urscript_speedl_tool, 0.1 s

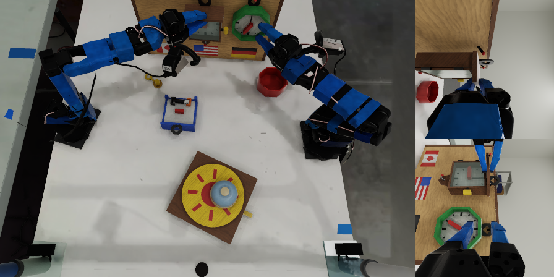R 120 422 414, -67 -1 74, 0 -100 -1, 23. L -13 401 444, 89 -1 45, -1 -100 0, 6. Camera 623, 0 93 37, 100 0 0

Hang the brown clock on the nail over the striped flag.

speedl(in_tool([0.000, 0.000, 0.000, 0.00, 0.00, 0.00]), a=5) # right
rq_move(204) # right
speedl(in_tool([0.032, -0.002, 0.017, 0.00, 0.00, 0.00]), a=5) # left
rq_move(255) # left
